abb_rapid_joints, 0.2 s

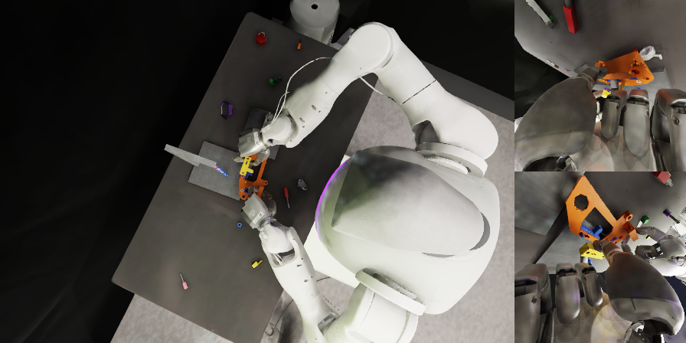R joints 97 -29 -39 96 -71 -16 -20, 438 4 77, -2 34 -94, -99 -11 -1, 20, tips -50 -73 198, -48 -99 197, -29 -70 100, -9 -76 95, 8 -85 85. L joints -5 -37 63 119 -129 17 -21, 347 80 60, 9 -47 -88, 99 15 2, 14, tips -43 85 191, -41 107 191, -23 78 97, -4 79 90, 17 85 83. Camera 347 107 1089, 4 -9 -100, -90 -44 0
T_ROB_R: MoveAbsJ [97.0,-28.8,-39.3,95.9,-70.8,-15.8,-19.6], vmax, fine, tool0;
T_ROB_R: g_MoveTo 20.2;
T_ROB_R: Set_thumb [-50.0,-72.8,197.6];
T_ROB_R: Set_index [-47.8,-99.5,197.2];
T_ROB_R: Set_middle [-29.2,-70.3,100.1];
T_ROB_R: Set_ring [-9.1,-75.6,95.2];
T_ROB_R: Set_little [8.4,-85.0,84.8];
T_ROB_L: MoveAbsJ [-5.4,-37.4,63.2,119.0,-129.2,16.6,-20.9], vmax, fine, tool0;
T_ROB_L: g_MoveTo 13.9;
T_ROB_L: Set_thumb [-42.7,85.3,190.8];
T_ROB_L: Set_index [-41.3,106.6,190.9];
T_ROB_L: Set_middle [-23.5,77.7,97.1];
T_ROB_L: Set_ring [-3.7,78.7,90.5];
T_ROB_L: Set_little [16.5,85.3,83.2];

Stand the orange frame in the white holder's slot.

T_ROB_R: MoveAbsJ [96.2,-28.2,-39.4,95.0,-70.9,-16.3,-19.4], vmax, fine, tool0;
T_ROB_R: g_MoveTo 0.0;
T_ROB_R: Set_thumb [-50.1,-72.5,197.7];
T_ROB_L: g_MoveTo 0.0;
T_ROB_L: Set_thumb [-42.7,85.2,190.9];
T_ROB_L: Set_index [-41.3,106.4,190.8];
